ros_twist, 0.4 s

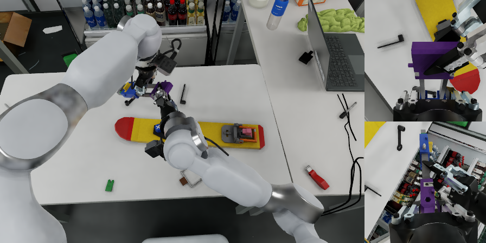R 644 89 230, 92 18 -34, 21 50 84, 32. L 676 152 182, 16 14 -98, -87 48 -7, 48. Camera 168 37 896, 47 -1 -88, -3 -100 0

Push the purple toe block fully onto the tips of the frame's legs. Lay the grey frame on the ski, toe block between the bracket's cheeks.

right_twist: {linear: {x: -0.076, y: -0.016, z: 0.032}, angular: {x: 0.02, y: -0.02, z: -0.01}}
right_gripper: {position: 0.031}
left_twist: {linear: {x: -0.002, y: -0.003, z: 0.000}, angular: {x: 0.00, y: 0.00, z: 0.00}}
left_gripper: {position: 0.034}
